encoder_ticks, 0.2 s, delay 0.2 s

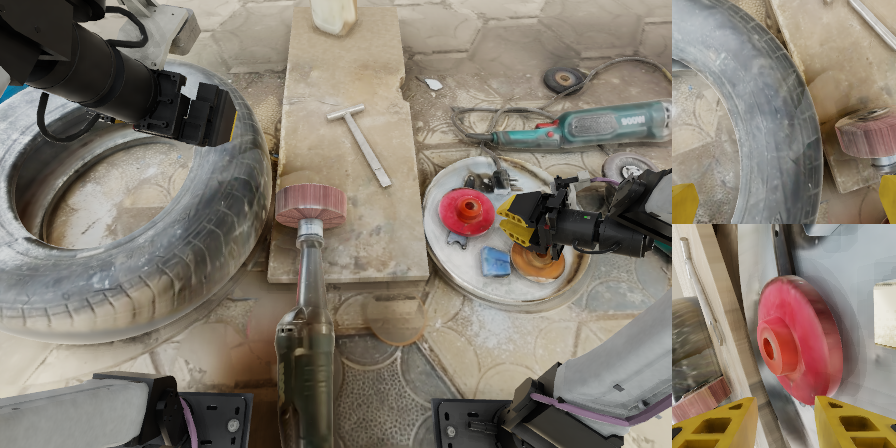R joints -34 116 54 -30 -59 -1, 326 -279 60, 46 72 -52, -31 -42 -86, 29. L joints -3 79 83 -65 6 10, 321 194 298, 48 -14 -87, -26 -97 1, 93. Camera 2 -1 625, 48 2 -88, 2 -100 -1
1660,3363,2664,1701,1378,2041,29,2009,2941,2991,1308,2118,2161,93

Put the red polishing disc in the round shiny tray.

1682,3136,2684,1486,1380,2082,84,2009,2941,2991,1308,2118,2161,94
